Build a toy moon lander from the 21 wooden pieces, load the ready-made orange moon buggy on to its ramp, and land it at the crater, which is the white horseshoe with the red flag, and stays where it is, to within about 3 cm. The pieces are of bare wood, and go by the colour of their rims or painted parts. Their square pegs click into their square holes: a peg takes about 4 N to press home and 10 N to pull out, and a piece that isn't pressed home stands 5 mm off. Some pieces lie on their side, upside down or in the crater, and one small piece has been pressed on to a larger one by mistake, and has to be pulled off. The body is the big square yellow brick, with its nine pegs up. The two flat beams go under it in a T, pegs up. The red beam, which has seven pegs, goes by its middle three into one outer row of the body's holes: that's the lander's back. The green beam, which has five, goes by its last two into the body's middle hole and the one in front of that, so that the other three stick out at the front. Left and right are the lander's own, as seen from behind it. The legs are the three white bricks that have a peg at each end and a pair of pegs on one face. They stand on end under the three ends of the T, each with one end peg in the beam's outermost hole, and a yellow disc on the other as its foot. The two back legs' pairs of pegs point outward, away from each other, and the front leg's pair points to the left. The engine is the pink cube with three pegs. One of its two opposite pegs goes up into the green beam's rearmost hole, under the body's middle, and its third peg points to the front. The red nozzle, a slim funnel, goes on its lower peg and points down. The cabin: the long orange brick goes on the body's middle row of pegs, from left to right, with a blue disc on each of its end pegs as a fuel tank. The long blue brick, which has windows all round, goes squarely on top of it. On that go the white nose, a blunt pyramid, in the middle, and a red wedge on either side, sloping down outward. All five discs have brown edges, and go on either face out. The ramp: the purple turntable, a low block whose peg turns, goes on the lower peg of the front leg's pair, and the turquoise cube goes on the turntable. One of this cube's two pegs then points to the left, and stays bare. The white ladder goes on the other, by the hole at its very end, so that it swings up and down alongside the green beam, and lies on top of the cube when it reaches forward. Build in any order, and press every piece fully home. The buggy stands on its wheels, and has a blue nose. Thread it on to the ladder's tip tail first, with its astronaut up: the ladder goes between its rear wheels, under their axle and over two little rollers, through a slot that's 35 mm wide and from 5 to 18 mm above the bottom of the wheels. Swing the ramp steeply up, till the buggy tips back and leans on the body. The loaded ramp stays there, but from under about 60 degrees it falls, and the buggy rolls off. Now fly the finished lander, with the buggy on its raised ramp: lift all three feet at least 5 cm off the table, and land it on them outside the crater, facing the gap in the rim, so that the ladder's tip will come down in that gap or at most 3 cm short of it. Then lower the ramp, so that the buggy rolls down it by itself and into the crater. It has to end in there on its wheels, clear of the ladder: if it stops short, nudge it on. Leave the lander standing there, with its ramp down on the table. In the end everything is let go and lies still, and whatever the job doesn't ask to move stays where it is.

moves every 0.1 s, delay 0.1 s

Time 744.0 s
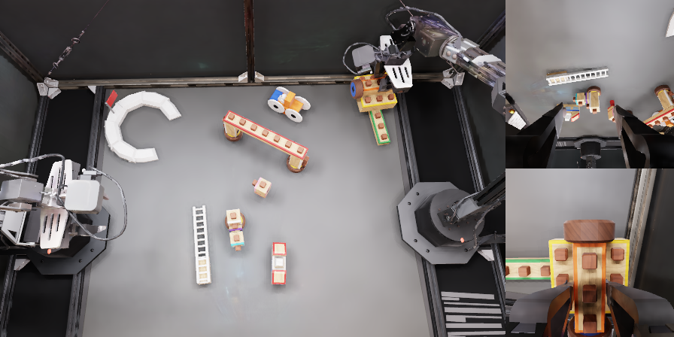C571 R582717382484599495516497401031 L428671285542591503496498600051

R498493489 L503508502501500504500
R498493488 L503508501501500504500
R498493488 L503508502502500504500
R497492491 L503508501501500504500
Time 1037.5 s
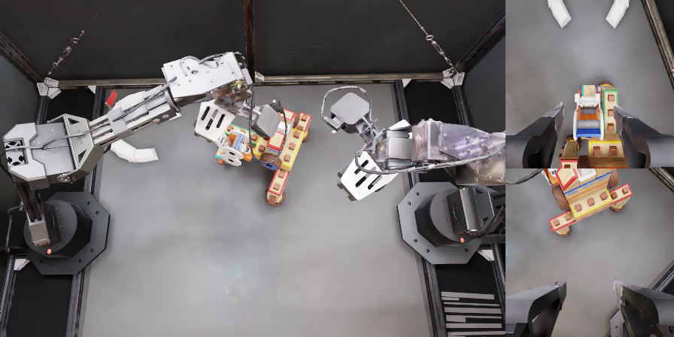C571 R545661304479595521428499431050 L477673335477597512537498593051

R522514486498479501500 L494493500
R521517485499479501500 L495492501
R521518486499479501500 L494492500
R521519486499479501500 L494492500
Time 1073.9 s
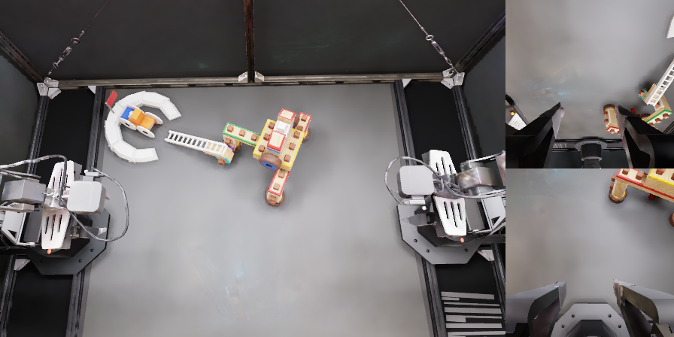C571 R570677291457590494504496400050 L428672285541591503496498600056

R498506499500500497500 L502506500
R498506500500500497500 L502506500
R498505500499500497500 L501507500500501503500
R498506499499500497500 L502506500
R498506499500500497500 L502506500
R498505499500500497500 L502507501501500503500
R498506500499500497500 L502506501501500503500
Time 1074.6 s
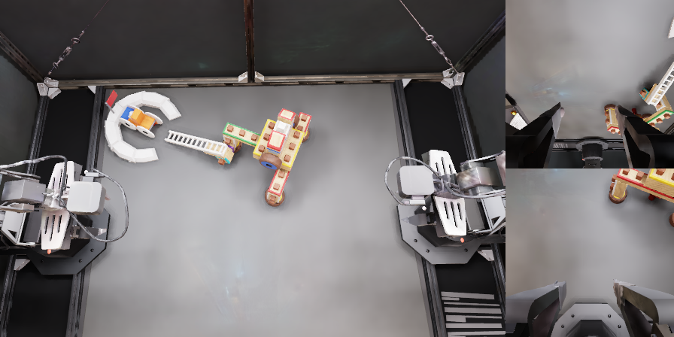C571 R570677291457590494505496400050 L428672285541591502497499600056

R498506499499500497500 L502506500
R498506499499501497500 L502506500
R499505500500501497500 L501506501
R498506499499500497500 L502506500
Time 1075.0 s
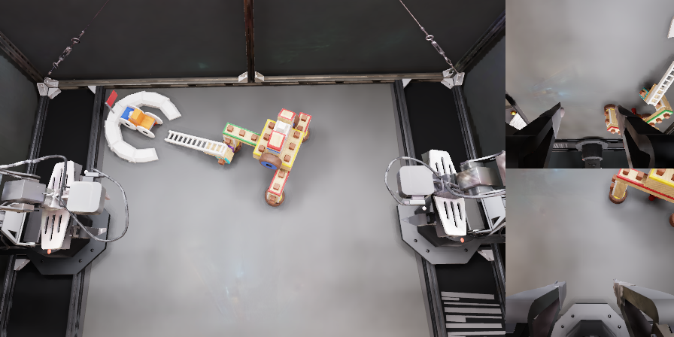C571 R570677291457590494505496400050 L428672285541591503497499600056

R499506500499500496500 L502506500
R498506500500500497500 L502507500501500503500
R498506500500501497500 L502506500
R498506500500500497500 L502506500
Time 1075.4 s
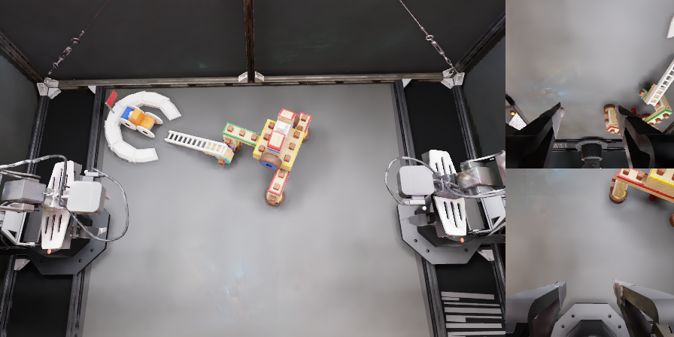C571 R570677291457590494505496400050 L428672285541591503497498600056

R499506499499500496500 L502506500
R499506499499500496500 L502506500
R498506500500500497500 L501506500500501503500
R498505499500500497500 L501506500
R498506500500500497500 L502505499
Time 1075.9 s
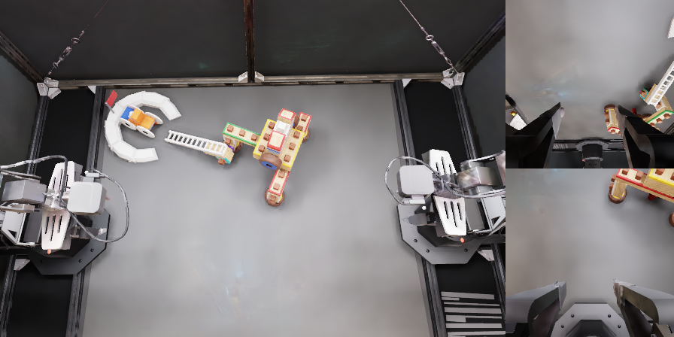C571 R570677291457590494504496400050 L428672285541591503497498600056

done
